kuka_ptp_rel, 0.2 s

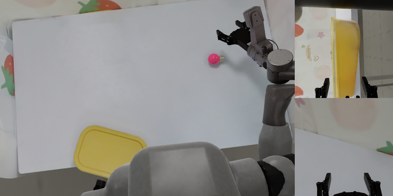R joints -8 22 21 -115 -2 52 42, 468 -330 134, 78 23 -59, 28 -96 -1, 70. L joints 78 18 -3 -91 97 -10 71, 28 214 35, 89 -44 -14, -15 1 -99, 70. Camera 110 32 1080, 18 -4 -98, -20 -98 0

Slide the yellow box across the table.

L: PTP_REL {A1 6.71, A2 0.46, A3 -2.39, A4 -7.84, A5 -3.98, A6 -4.37, A7 -8.02}
L: GRIP(70.2)
